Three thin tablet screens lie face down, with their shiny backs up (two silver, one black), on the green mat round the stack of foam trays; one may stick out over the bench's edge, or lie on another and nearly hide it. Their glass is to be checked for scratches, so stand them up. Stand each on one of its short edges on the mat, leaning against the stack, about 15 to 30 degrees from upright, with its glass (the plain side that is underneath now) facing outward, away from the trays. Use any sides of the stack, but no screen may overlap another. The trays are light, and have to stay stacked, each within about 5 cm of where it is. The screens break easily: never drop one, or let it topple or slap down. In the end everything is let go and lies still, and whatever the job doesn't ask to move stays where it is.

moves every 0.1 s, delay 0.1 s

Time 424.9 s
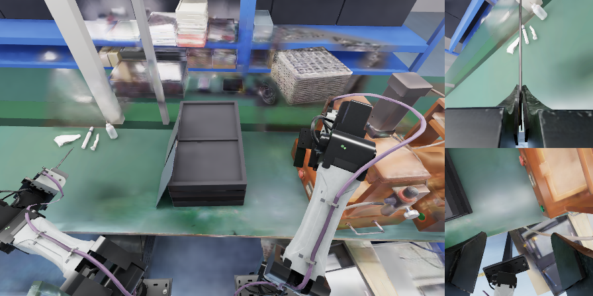C549 R567625341523576561594497467087 L370644345490523597570570491003

R500497499 L516487508499495489498
L518486509498495488498
R501500502 L523479513499496488498
R502500503 L516482508499495491498
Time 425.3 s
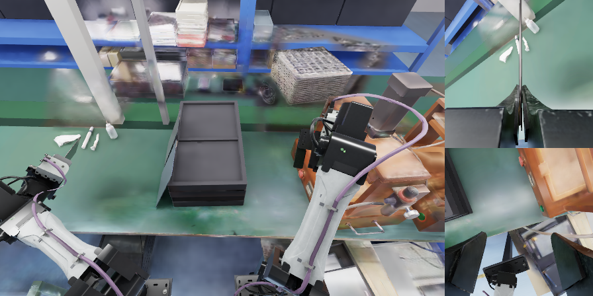C549 R567625340524575562594497467087 L378637350494523597577563490003

R501499502 L516482507499495491498
L517482508499494490498
L522478512500495489498
L515484508500495491498
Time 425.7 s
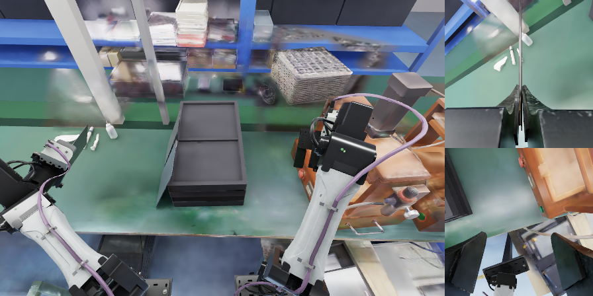C549 R567625340524575562594497467087 L386629354498522598581557488003

L514482506500494491498
L515481507500494491498
L522476511500495490498
L514481507500495492498
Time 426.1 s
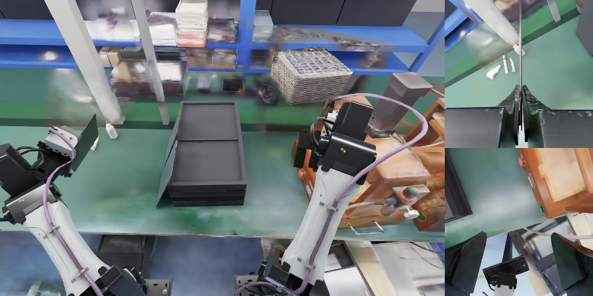C549 R567625340524575562594497467087 L395622358503521598585551487003

L513482507500494491498
L513483508500493490498
L520479512500495489498
L512483509500494491498
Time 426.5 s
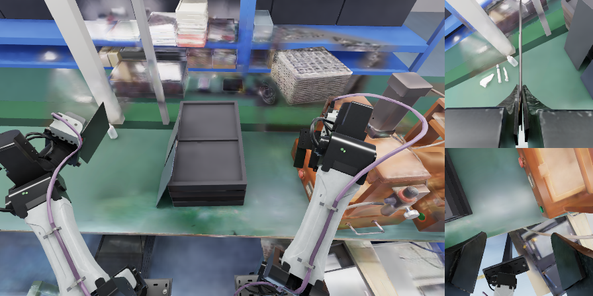C549 R567625340524575562594497467087 L404614361507518598588545485003

L509484510500493491498
L510487513499493489498
L516483516499494487498
L508487512499494490498
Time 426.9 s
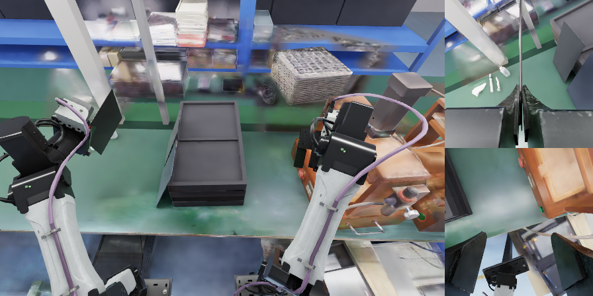C549 R567624340524574562594497467087 L413606364512515598590539483003

L508486512500493490498
L511486513500493488498
L519483517500495487498
L511487514500494489498
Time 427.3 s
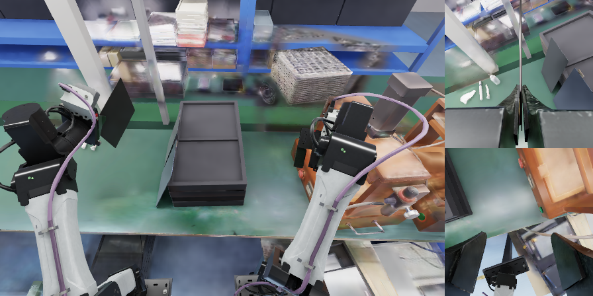C549 R567624340524574562594497467087 L422599366516513598593531480003

L509487514500492489498
L512487516499492488498
L520483519499494486498
L510488515499493489498
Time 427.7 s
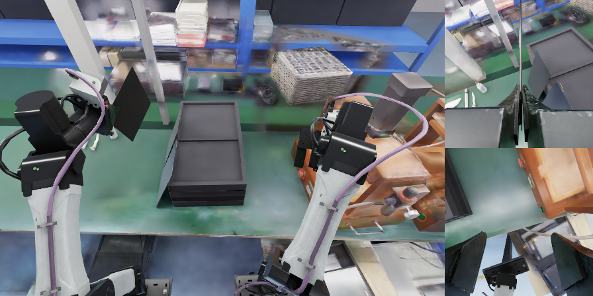C549 R567624340524574562594497467087 L432593369521511597595522477003

L510491516499492488498
L514492517498492487498
L524489521498494485498
L527490522498494485498
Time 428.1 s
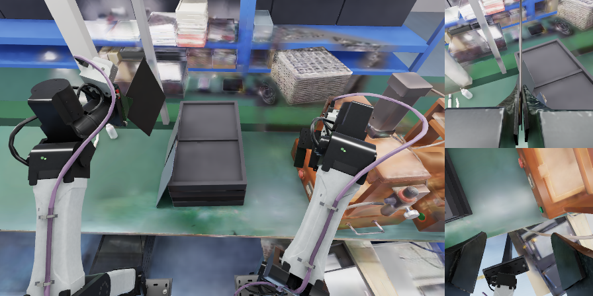C549 R567624340524574562594497467087 L442589372525509596596512474003

L526493522497493484498
L527495522497492484498
L514497519497491488498
L515499518497491488498
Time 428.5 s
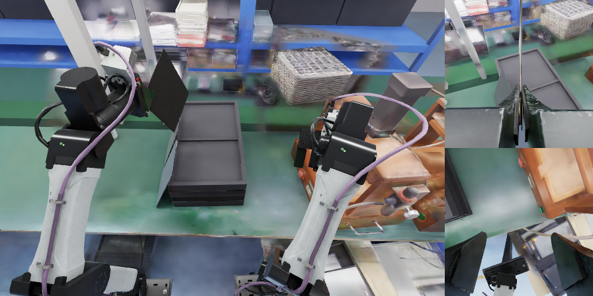C549 R567624340524574562594497467087 L456586376531509595595499469003

L518500518497491488498
L528500519496492487498
L520500518497492489498
L518503519496491489498
